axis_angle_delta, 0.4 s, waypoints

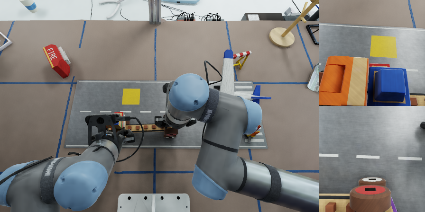R 367 -74 88, 0 3 -100, 2 -100 -3, 48. L 345 124 113, 50 2 -86, 5 -100 1, 32. Camera 226 -18 691, 35 -1 -94, -1 -100 1

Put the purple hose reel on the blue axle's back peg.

right position: 0.0 0.4 0.1; rotation: 0.99 -0.09 0.05 1.7; gripper: 0.8
left position: -0.1 -0.1 0.1; rotation: -0.82 0.00 0.57 0.5; gripper: 0.0
